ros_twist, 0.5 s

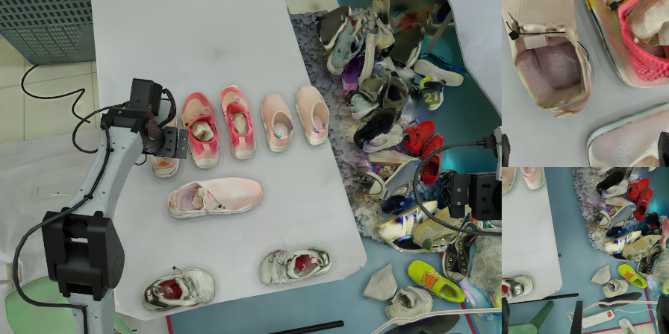R 276 -352 419, 47 0 -88, -1 -100 -1, 98. L 503 215 165, 25 -4 -97, -16 -99 0, 97. Camera 98 32 1052, 35 -3 -93, -7 -100 0

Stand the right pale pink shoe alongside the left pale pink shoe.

right_twist: {linear: {x: 0.000, y: 0.000, z: 0.000}, angular: {x: 0.00, y: 0.00, z: 0.00}}
right_gripper: {position: 0.098}
left_twist: {linear: {x: 0.020, y: 0.013, z: -0.006}, angular: {x: -0.03, y: -0.07, z: 0.28}}
left_gripper: {position: 0.098}
